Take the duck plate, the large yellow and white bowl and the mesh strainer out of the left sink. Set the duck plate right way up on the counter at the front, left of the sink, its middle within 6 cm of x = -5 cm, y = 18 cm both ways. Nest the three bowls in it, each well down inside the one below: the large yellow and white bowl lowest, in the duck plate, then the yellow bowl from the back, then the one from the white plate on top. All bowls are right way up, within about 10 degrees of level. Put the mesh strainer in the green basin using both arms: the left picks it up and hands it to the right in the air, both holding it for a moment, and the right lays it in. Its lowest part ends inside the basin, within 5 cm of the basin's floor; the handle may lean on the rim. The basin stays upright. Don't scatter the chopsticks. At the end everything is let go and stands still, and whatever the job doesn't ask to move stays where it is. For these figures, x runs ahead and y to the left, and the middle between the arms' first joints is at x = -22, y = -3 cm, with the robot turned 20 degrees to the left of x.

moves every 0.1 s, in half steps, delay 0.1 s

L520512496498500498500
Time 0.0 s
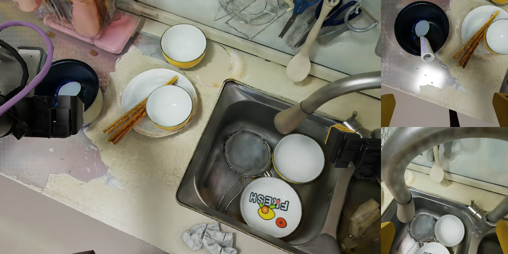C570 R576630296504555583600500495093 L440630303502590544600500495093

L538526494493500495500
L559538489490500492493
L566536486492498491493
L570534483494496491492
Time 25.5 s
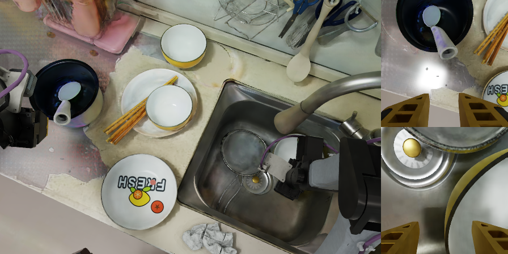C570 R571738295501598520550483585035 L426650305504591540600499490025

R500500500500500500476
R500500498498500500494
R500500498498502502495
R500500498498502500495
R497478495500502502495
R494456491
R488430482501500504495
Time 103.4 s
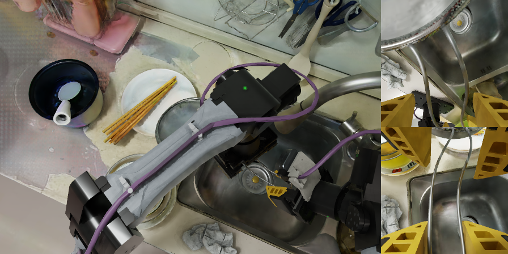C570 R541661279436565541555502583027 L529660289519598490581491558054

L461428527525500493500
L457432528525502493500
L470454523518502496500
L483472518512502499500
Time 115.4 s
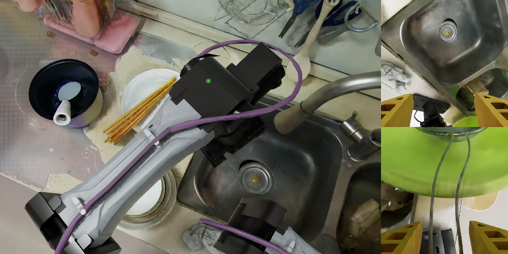C570 R599668211545589489477500403042 L523648294524597503580478556057

R488454503500500502514
R484432503500500502511
R482420504500500502518
R477424507503500505513
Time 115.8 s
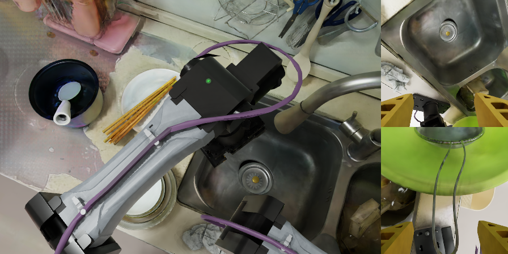C570 R598660211547587488477499403060 L523648294524597503580478556057

R479454509506500509507
R484480510506498509500
R488500509508498510500
R491502506506500507500
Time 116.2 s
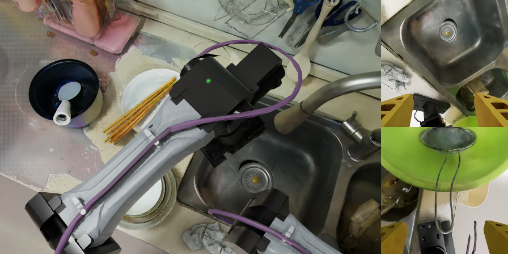C570 R596653211547588488477499403069 L523648294524597503580478556057

R497498503503500505500
hold
R500496500
R500496498
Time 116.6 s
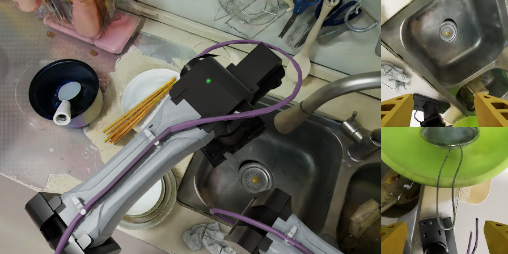C570 R595653212545589489477500403069 L523648294524597503580479556057

hold
hold
hold
hold
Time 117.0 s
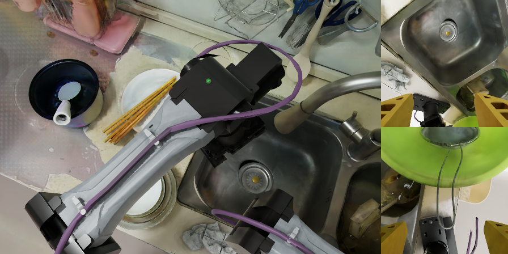C570 R595653212544589490477500403069 L523648294524597503580479556057

hold
hold
hold
hold
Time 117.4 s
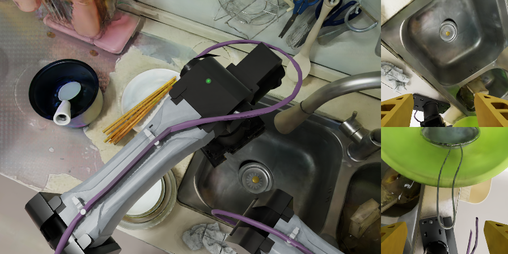C570 R595653212544589490477500403069 L523648294524597503580479556057

hold
hold
hold
hold
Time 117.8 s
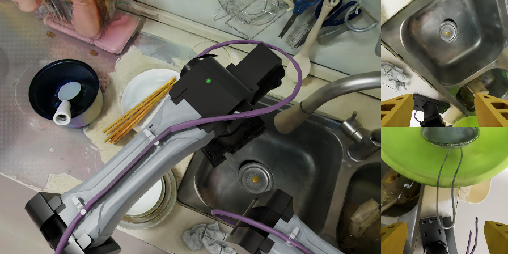C570 R595653212544589490477500403069 L523648294524597503580479556057

hold
hold
hold
hold
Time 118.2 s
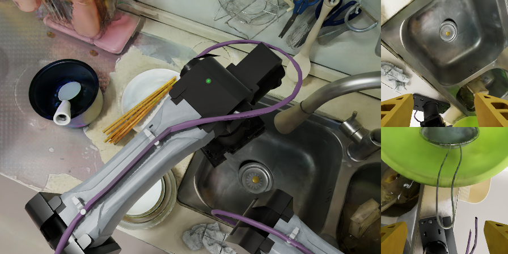C570 R595653212544589489477500403069 L523648294524597503580479556057

done
